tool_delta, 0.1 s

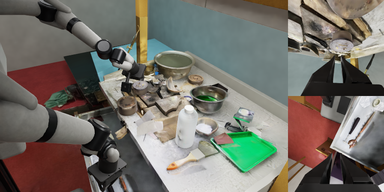R -123 624 398, -17 98 -10, 64 19 74, 22. L -14 514 889, 35 79 50, -87 9 48, 17. Camera 839, 0 57 82, 100 0 0

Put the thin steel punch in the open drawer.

R500500500500500500501 L495526493493512483501
